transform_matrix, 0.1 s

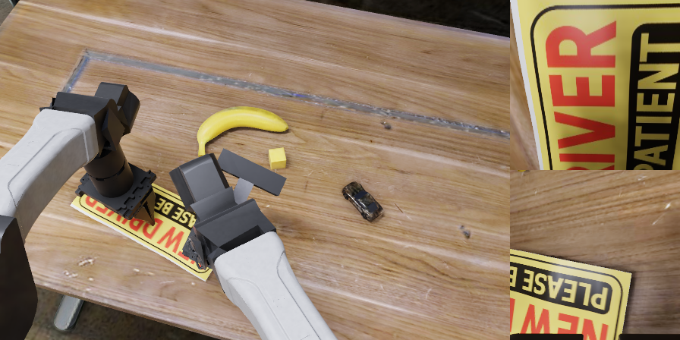R 395 126 53, 40 22 -89, -10 -96 -28, 0. L 440 240 16, -2 -1 -100, 96 -27 -2, 0. Camera 161 -11 750, 49 13 -86, 25 -97 0
right matrix: 0.909 -0.100 0.404 0.395 -0.200 -0.956 0.215 0.126 0.364 -0.276 -0.889 0.053; gripper: 0.000
left matrix: 0.271 0.962 -0.021 0.440 0.962 -0.271 -0.013 0.240 -0.018 -0.017 -1.000 0.016; gripper: 0.000

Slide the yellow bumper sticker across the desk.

left matrix: 0.272 0.961 -0.048 0.421 0.962 -0.273 -0.016 0.238 -0.028 -0.041 -0.999 0.024
